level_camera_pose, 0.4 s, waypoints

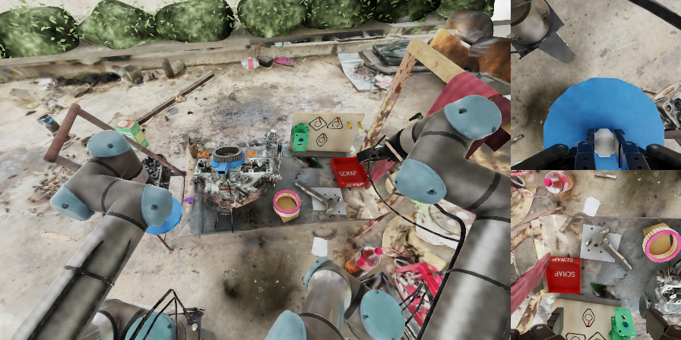R 351 506 451, -5 88 48, -99 0 -10, 88. L -331 642 353, 1 100 -1, -84 2 54, 23. Camera 924, -1 77 63, 100 2 0
R588626363495588548401500490088 L417661338501600499416502554023

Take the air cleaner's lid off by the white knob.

L425687356500600501420500560000
